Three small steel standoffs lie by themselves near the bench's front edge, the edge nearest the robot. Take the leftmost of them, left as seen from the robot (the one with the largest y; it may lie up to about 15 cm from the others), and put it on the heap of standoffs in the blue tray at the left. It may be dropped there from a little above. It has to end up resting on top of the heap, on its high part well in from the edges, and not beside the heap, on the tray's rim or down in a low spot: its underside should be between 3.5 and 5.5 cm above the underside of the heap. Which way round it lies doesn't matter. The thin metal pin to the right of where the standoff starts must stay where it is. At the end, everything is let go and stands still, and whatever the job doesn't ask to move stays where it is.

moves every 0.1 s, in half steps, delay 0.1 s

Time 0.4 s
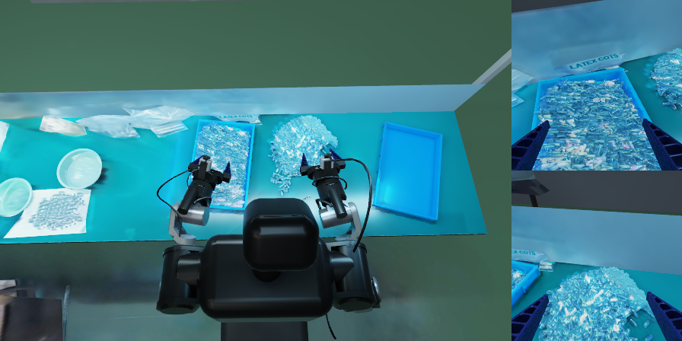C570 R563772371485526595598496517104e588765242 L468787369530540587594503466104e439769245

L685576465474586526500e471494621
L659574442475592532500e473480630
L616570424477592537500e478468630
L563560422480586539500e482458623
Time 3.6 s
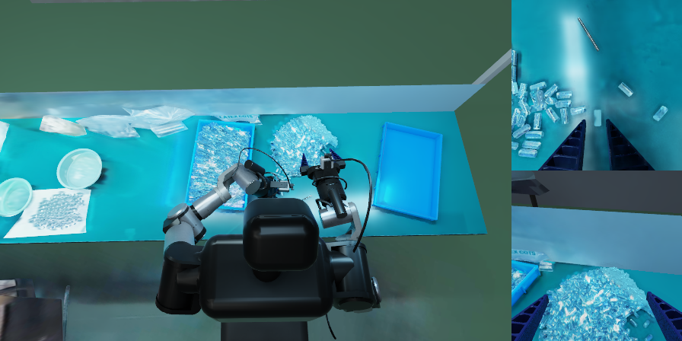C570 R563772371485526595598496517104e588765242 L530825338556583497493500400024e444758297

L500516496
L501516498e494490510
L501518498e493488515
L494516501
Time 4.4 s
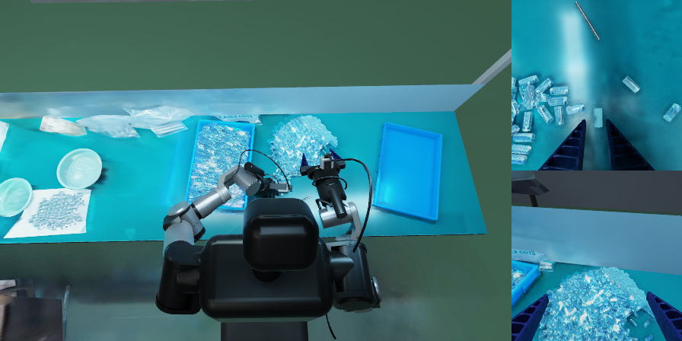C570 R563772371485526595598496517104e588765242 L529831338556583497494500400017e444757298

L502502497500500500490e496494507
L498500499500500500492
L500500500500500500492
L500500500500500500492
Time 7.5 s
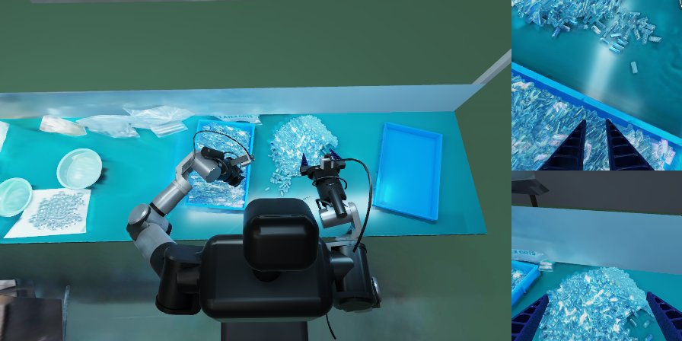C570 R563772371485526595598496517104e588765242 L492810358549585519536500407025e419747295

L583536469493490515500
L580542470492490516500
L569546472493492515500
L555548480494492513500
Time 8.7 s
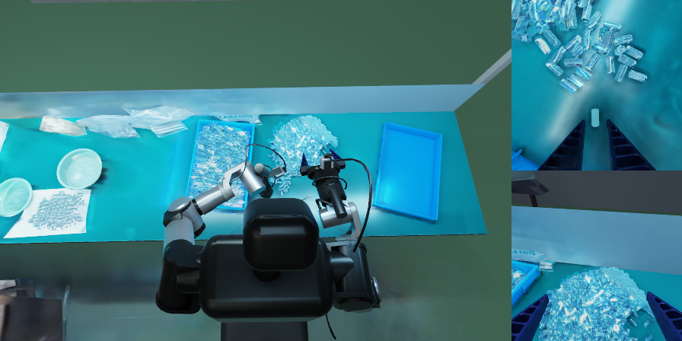C570 R563772371485526595598496517104e588765242 L517828349530594516548499412026e445754301

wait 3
L500506500
L500512500
L498514499
L499512497
L499512497
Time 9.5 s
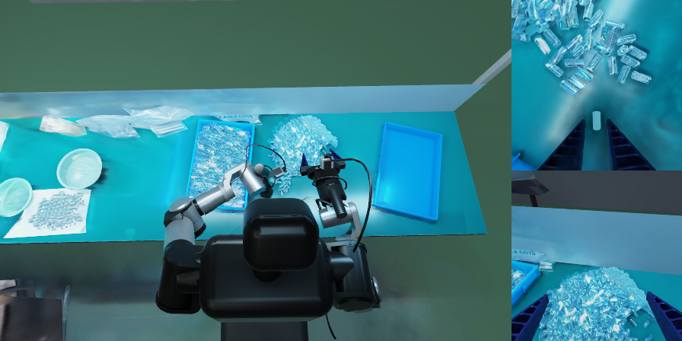C570 R563772371485526595598496517104e588765242 L517830349530594516548500412026e445754301

L499514497
L497510498499500502474
L499504497499500502474
L499502497500500500488
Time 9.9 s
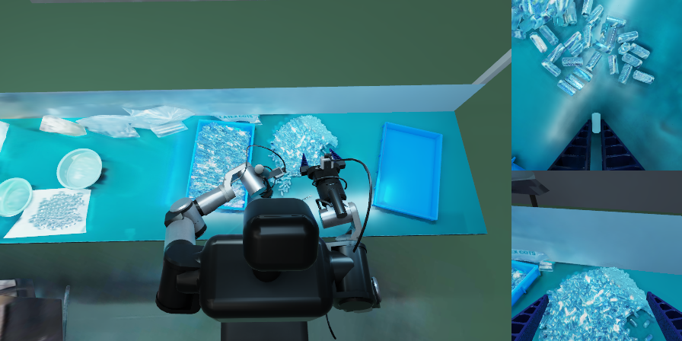C570 R563772371485526595598496517104e588765242 L517832349530594516548499412010e446755301

L498500499500500500492
L498500499500500500492e494494506
L498500499500500500492
hold
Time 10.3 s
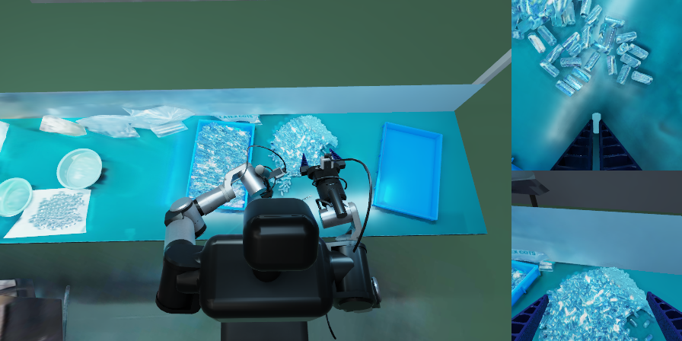C570 R563772371485526595598496517104e588765242 L517832349530594516548499412009e446754301

hold
hold
hold
hold
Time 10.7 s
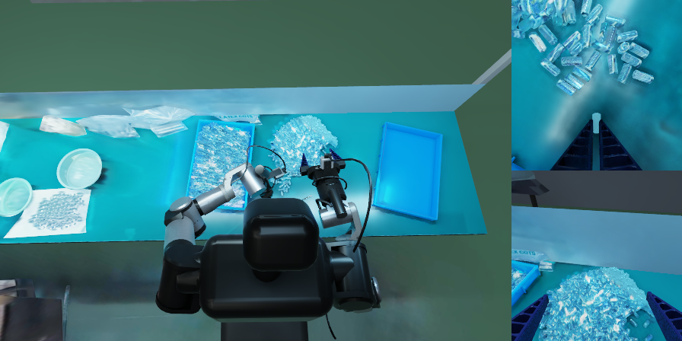C570 R563772371485526595598496517104e588765242 L517832349530594516548500412009e445754302

hold
L500484500
L497466501
L489444510
L479430515
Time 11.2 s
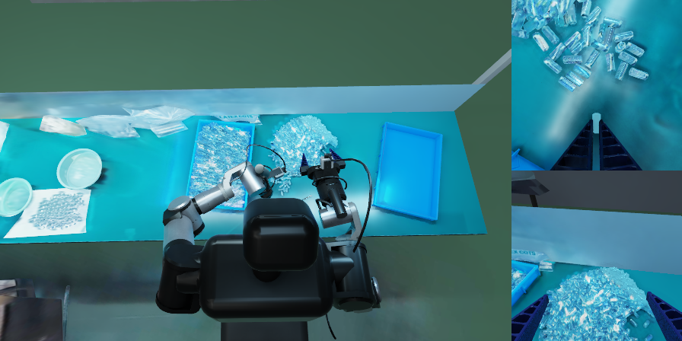C570 R563772371485526595598496517104e588765242 L516828348530594515548499412009e443753302

L462428523503498499492
L450432528
L435446532501498498492
L428456535
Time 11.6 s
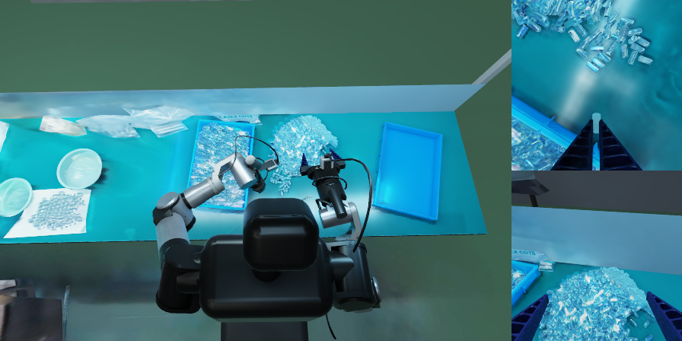C570 R563772371485526595598496517104e588765242 L507814352530594516549499413009e435748305

L420470537502496501492
L420480537
L417492535
L415502539
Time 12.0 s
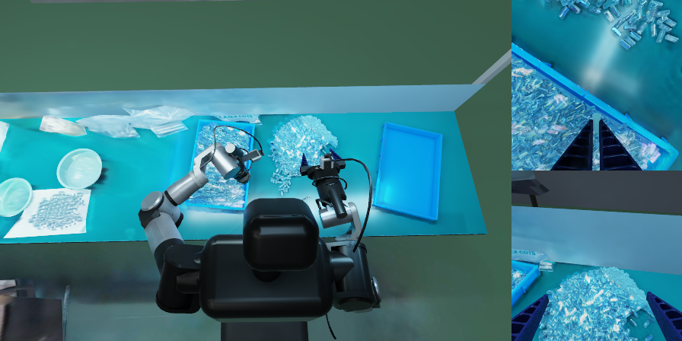C570 R563772371485526595598496517104e588765242 L491808360530594517549500413009e426743304

L416512537
L416518537500494500492
L422524531
L430528529
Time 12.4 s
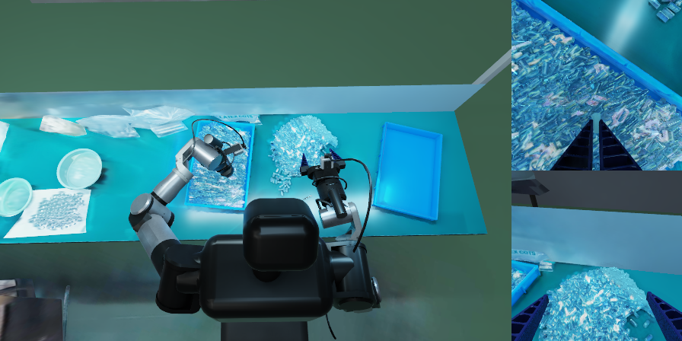C570 R563772371485526595598496517104e588765242 L474811367530594517550500414009e420741302

L445528524
L452526520
L465522514
L472518511
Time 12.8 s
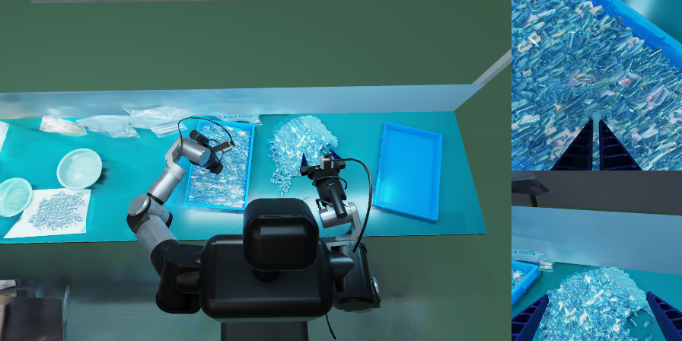C570 R563772371485526595598496517104e588765242 L462817372529594518551500414009e418740302

L484512507
L491508504
L499504502
hold
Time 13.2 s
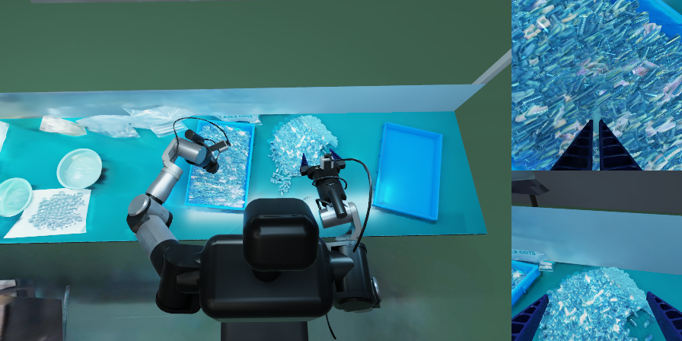C570 R563772371485526595598496517104e588765242 L459818373529594518551500414009e418740302

hold
hold
L500502500500498500519
L500502500500498500519
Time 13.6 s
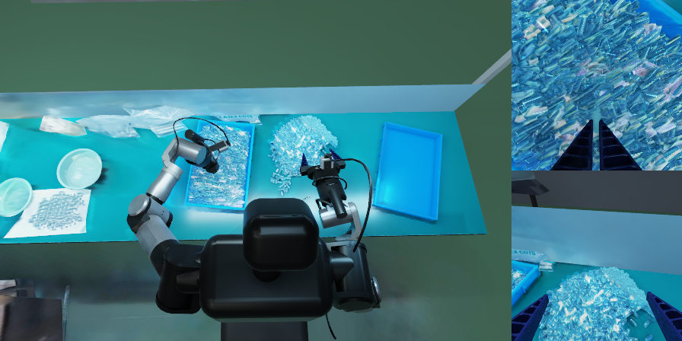C570 R563772371485526595598496517104e588765242 L460818373529594518552500414011e418740302

L500500500500500500514
hold
hold
hold
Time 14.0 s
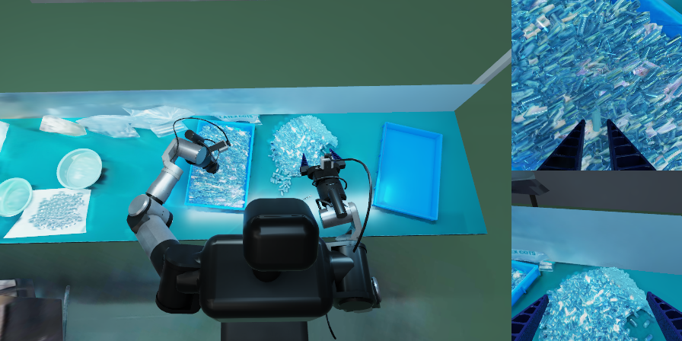C570 R563772371485526595598496517104e588765242 L460818373529594518552500414026e418740302

hold
L500460500500500500520
L500420500500500500520
L491392504503500499510
L484390495
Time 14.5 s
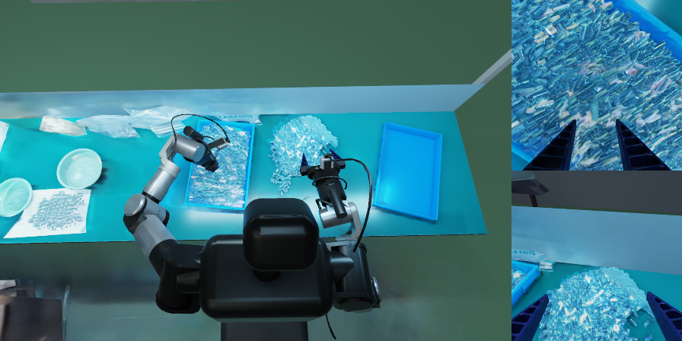C570 R563772371485526595598496517104e588765242 L459806372530594517552499415046e415736302

L486434496
L497478501
hold
hold
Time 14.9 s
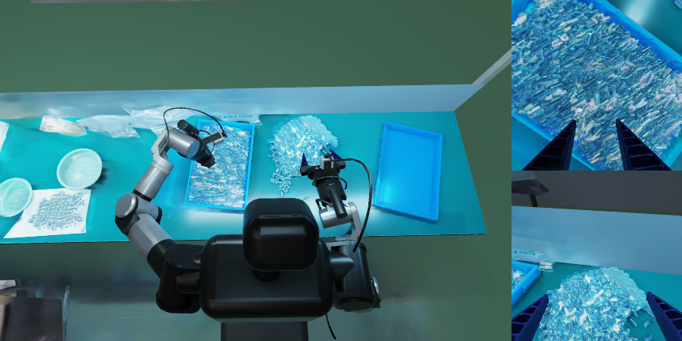C570 R563772371485526595598496517104e588765242 L458797372530594518552500415046e412732302

hold
hold
hold
hold
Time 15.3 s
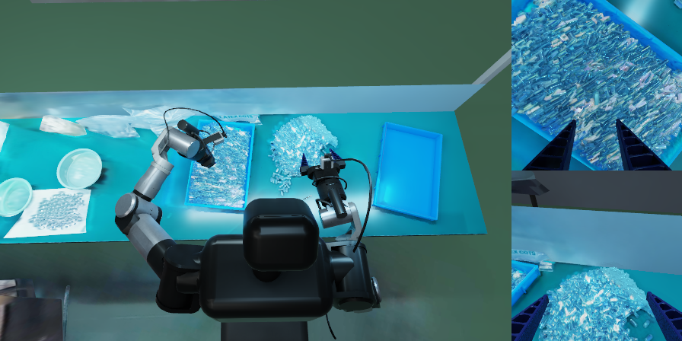C570 R563772371485526595598496517104e588765242 L458797372530594518552500415046e412732302

hold
hold
hold
hold
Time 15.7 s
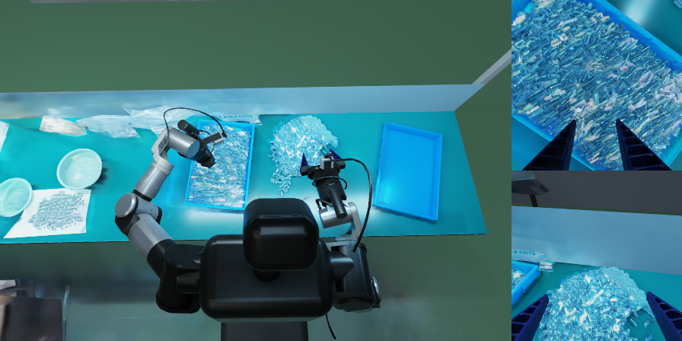C570 R563772371485526595598496517104e588765242 L458797372530594518552500415046e412732302

hold
hold
hold
hold
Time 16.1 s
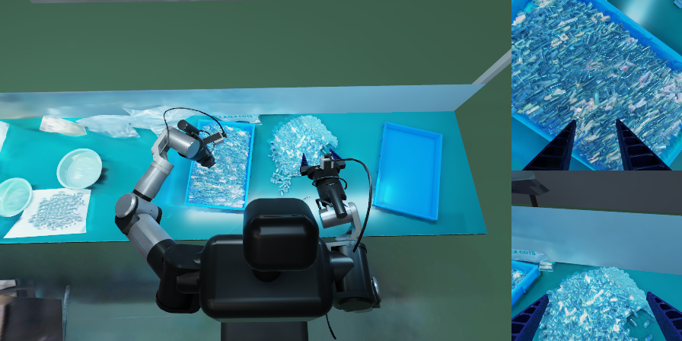C570 R563772371485526595598496517104e588765242 L458797372530594518552500415046e412732302

done
